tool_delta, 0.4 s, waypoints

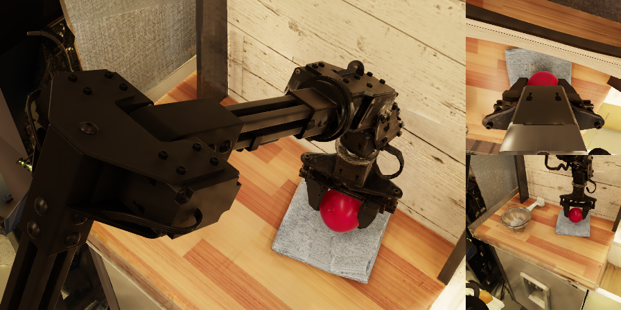R 110 566 361, 0 100 0, 89 0 -46, 40. Camera 610, 0 80 60, 100 0 0

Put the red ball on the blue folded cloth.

R498498509500499499516
